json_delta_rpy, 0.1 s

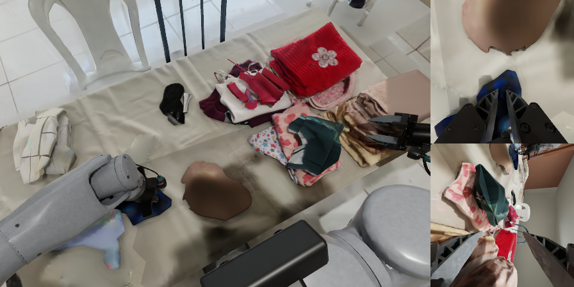R 180 -523 182, 72 54 -42, 35 25 91, 74. L 316 136 62, -4 -15 -99, -99 16 1, 13. Camera 103 31 824, 35 -18 -92, -45 -89 0

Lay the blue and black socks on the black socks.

{"left": {"position": {"x": 0.3, "y": 0.5, "z": -0.5}, "grip": 0.00}}
